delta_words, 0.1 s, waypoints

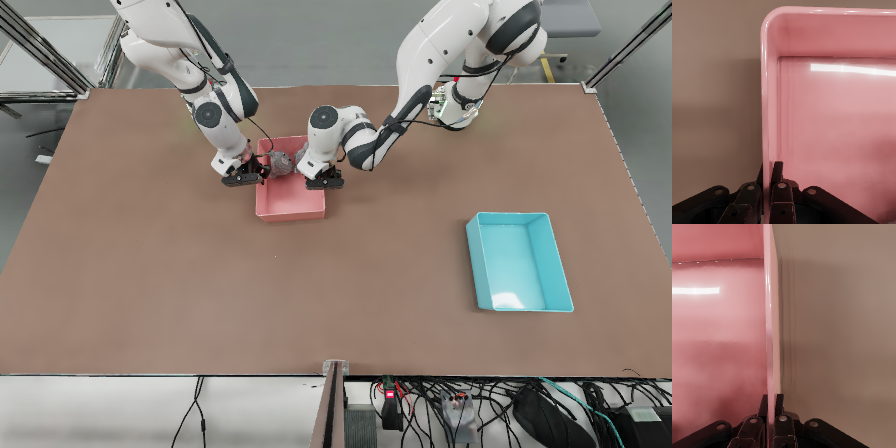R -302 867 483, 9 100 1, -99 9 -8, 3. L -68 865 466, -9 100 0, -99 -8 -8, 4. Camera 936, -2 94 34, 100 2 0

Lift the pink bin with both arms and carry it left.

R left 2 up 22 near 1 tipaway 0 close 3 L right 2 up 26 near 2 tipaway 0 close 4
